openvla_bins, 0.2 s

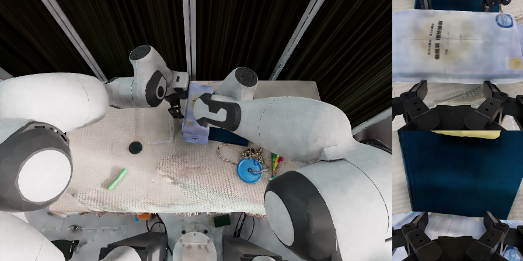R 71 -80 905, -22 22 95, -12 96 -25, 85. L -56 -98 889, 32 39 86, -9 92 -39, 85. Camera 879, 1 -38 -93

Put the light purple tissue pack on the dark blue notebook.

133 128 128 129 130 133 254 133 127 128 128 129 133 255
